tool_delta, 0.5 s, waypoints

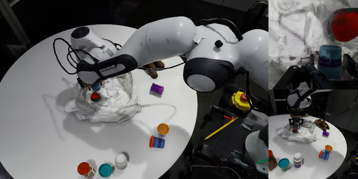R -194 842 575, 0 100 0, -87 0 -50, 58. Camera 866, 0 84 55, 100 0 0

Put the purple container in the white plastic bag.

R509488440500500499501
